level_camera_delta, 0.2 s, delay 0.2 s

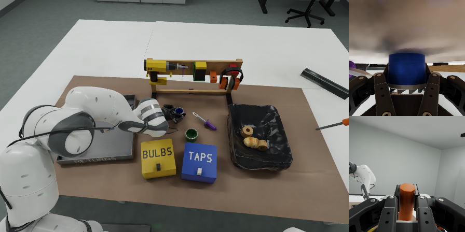R 512 395 281, -83 -27 48, 53 -15 83, 21. L 32 844 636, 74 46 50, -56 0 83, 53. Camera 866, -1 81 58, 100 1 0

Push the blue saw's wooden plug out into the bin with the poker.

R500500500500500500479 L500499500500500500526
